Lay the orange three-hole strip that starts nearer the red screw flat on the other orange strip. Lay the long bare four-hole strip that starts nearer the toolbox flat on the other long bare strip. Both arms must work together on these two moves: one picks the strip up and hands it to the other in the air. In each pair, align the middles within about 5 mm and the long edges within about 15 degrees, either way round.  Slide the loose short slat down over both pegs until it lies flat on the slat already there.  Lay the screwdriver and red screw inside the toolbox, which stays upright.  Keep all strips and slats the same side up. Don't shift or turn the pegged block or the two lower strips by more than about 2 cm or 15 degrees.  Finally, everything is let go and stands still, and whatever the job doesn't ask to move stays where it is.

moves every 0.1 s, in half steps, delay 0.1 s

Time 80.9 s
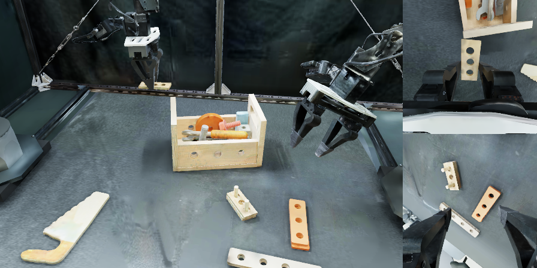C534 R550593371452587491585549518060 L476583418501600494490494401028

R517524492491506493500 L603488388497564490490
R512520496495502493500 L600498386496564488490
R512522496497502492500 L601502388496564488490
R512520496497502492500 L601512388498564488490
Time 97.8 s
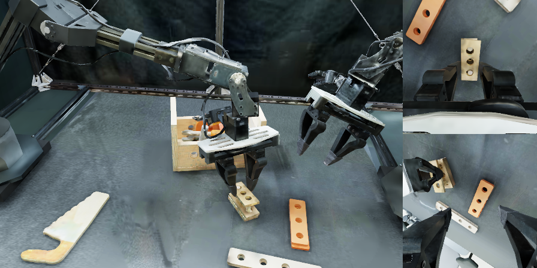C534 R553596369454588488588547511060 L522614365506599485409500459028

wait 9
L500500502
L500502502
hold
L498504500
L498506500
L498506500
L498510500
L498508500
L496510501
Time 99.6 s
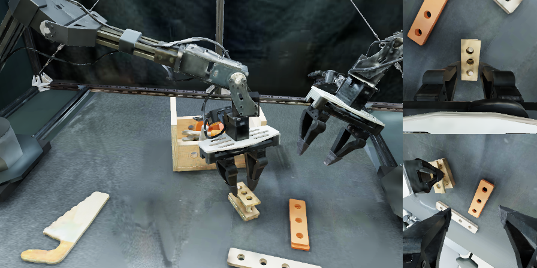C534 R553596369454588488588547511060 L523614365507599485409500459028

L496512501
L496512501
L494512501
L494510501
L494512501
L496510502
L496508501
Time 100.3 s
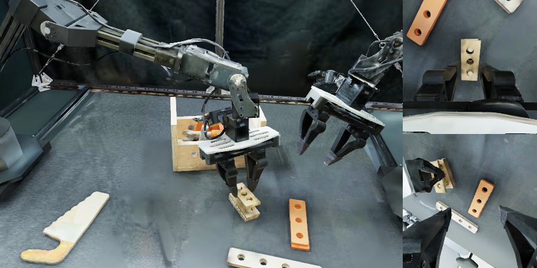C534 R553596369454588488588547511060 L522615365507599485409500459028

L498504502
hold
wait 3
L498502500502500502490
L500504500504500501490
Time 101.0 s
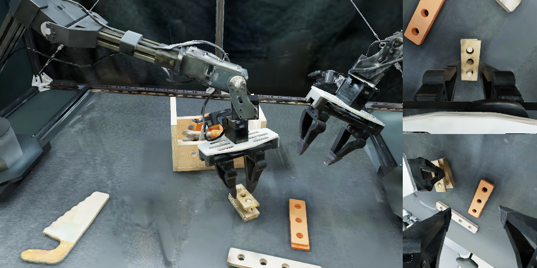C534 R553596369454588488588547511060 L522615365506599485409500459028

L500508500508500503490
L502508498511500505490
L503504496513500504490
L505504495513500504490
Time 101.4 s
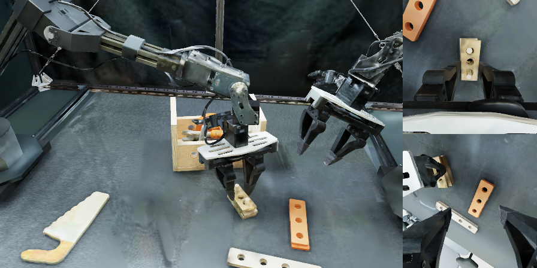C534 R553596369454588488588547511060 L521618366503599490409499459028

L505502495510500503490
L505502495508502501490
L503504496
L505502495
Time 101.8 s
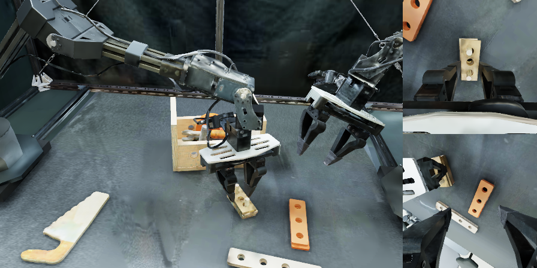C534 R553596369454588488588547511060 L521619366500600496409499459028

L503502494
L505502495
L503502496
L501502496
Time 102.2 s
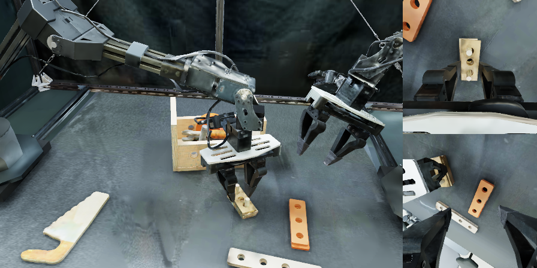C534 R553596369454588488588547511060 L521619366500600496409499459028

L501502496
L501502496
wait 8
L499502496
hold
hold
hold
hold
hold
hold
hold
L499498496500500500525
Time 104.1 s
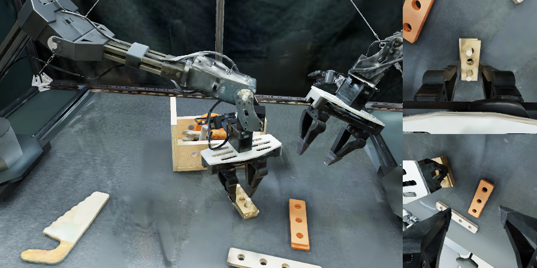C534 R553596369454588488588547511060 L522619366501600497409499459028

L499500496500500500525
L500500498500500500517
hold
L501490504
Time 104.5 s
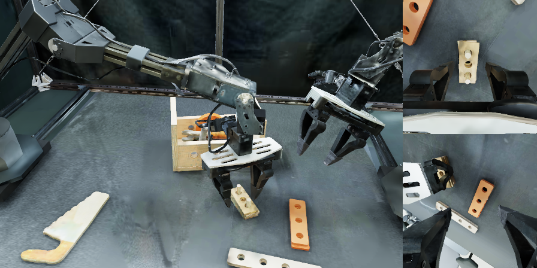C534 R553596369454588488588547511060 L522620365501600497409499459051

L499494506
L501494506
L501492504
L501492504
L500484502
L500478502
L494450503
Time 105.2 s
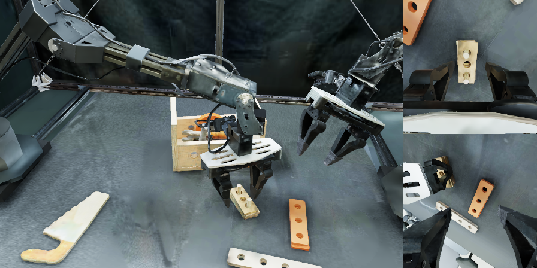C534 R553596369454588488588547511060 L521620365500600497409498460051

L488422502
L461402507
L435398510
L417420511
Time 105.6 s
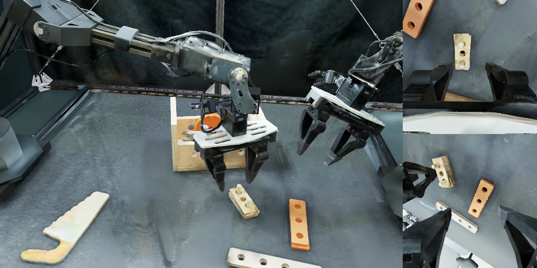C534 R553596369454588488588547511060 L517608366500600497409499460051

L411442513
L433472509
L458492503
L478502499
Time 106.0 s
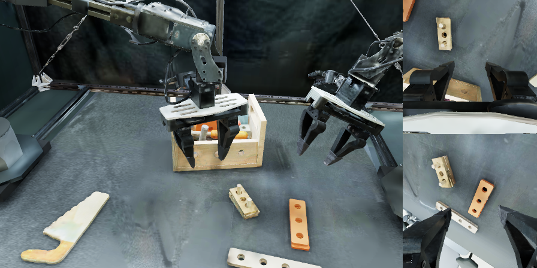C534 R553596369454588488588547511060 L504598368501600496409499459051

L492504497
hold
L498502496
hold
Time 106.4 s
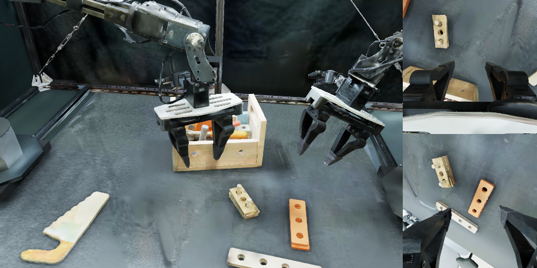C534 R553596369454588488588547511060 L502598369501600497409499459051

hold
L499502496
hold
hold
